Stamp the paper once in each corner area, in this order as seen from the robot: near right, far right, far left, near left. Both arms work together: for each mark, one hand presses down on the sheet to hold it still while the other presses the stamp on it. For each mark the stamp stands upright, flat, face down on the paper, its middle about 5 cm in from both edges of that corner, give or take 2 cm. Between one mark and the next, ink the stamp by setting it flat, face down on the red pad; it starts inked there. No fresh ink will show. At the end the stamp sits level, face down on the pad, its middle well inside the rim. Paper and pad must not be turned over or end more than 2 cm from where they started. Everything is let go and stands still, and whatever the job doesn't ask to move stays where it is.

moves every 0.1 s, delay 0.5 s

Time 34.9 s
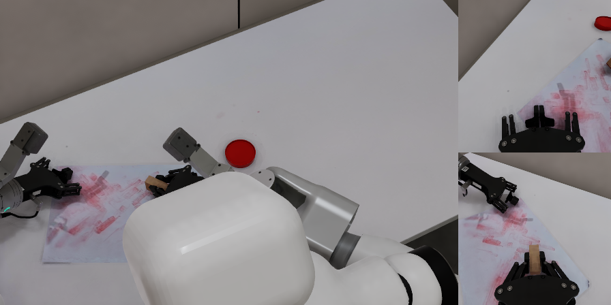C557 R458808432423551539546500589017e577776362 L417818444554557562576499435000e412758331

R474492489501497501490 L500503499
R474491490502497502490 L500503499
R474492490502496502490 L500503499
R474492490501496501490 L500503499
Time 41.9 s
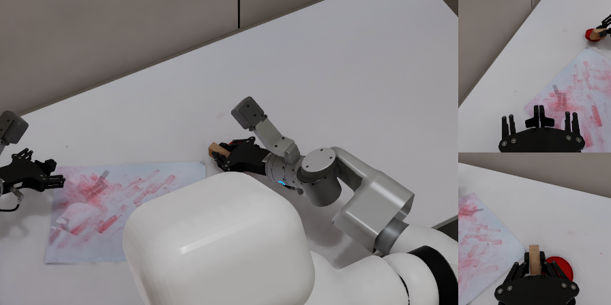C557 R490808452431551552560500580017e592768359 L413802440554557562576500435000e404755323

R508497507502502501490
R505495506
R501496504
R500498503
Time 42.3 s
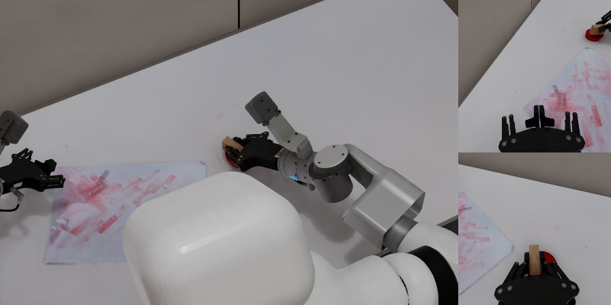C557 R495809455433551554562500578017e593767359 L413802440554557562576500435000e404755323

R499500501 Le496496499
R499501500 Le496496499
hold
hold
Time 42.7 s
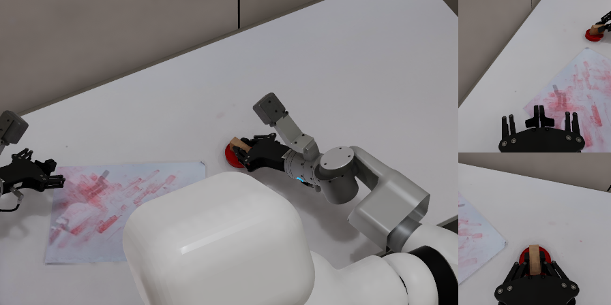C557 R499811456434551555564500577017e594767358 L413802440554557562576500435000e404755323

hold
hold
hold
hold
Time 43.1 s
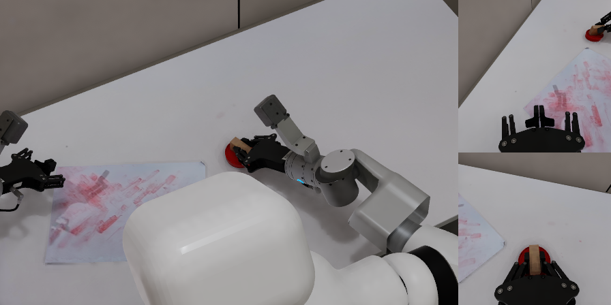C557 R499812456434550556564500576017e594767357 L413802440554557562576500435000e404754322

hold
hold
R499500500500500500514
R499500500500500500514
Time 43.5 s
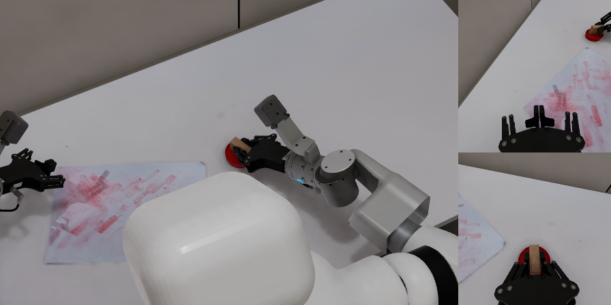C557 R499812456434550556564500576017e594767357 L413802440554557562576500435000e404754322

R501485498500500500512
R503464499
R514451491
R523448482
R515467488
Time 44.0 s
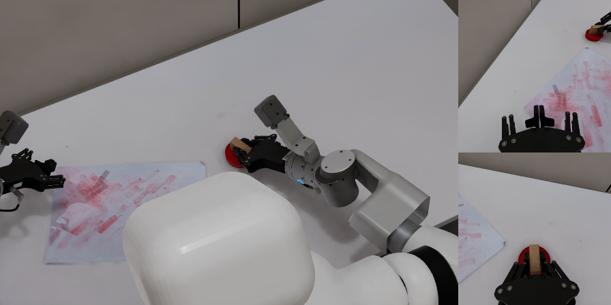C557 R499813456434550556564500576022e595767357 L413802440554557562576500435000e403754322

R504486497
R500496501
R499495502
R499495502
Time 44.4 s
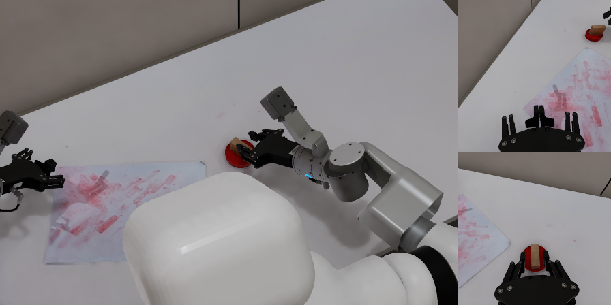C557 R504801452434551555565501576030e599763355 L413802440554557562576500435000e403754322

R499495502
R499495502
R499496501
R500498501
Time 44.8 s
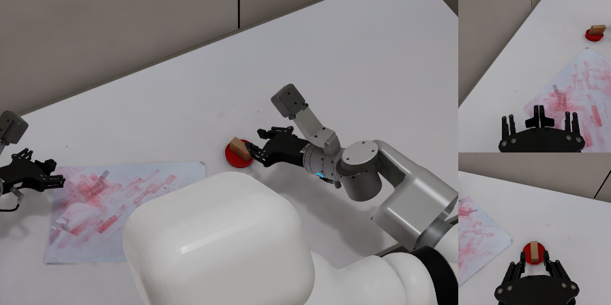C557 R506797450434551556565500576030e603760353 L413802440554557562576500435000e403754322

hold
hold
hold
hold
hold
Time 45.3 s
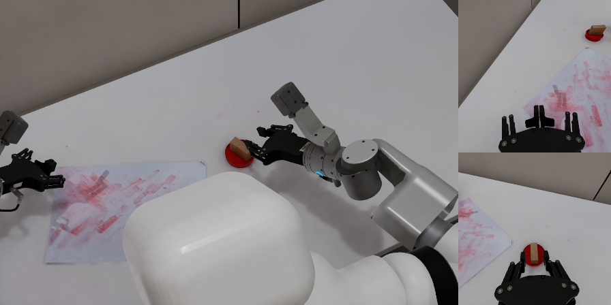C557 R506795450434550556564500576030e603760353 L413802440554557562576500435000e403754322

hold
hold
hold
hold
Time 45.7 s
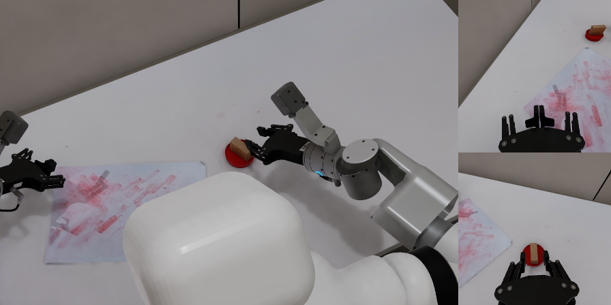C557 R506795450434550556564500576030e603760353 L413802440554557562576500435000e403754322

hold
hold
hold
hold
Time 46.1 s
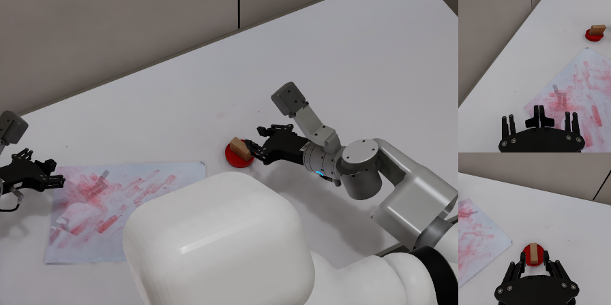C557 R506795450434550556564500576030e603760353 L413802440554557562576500435000e403754322

done
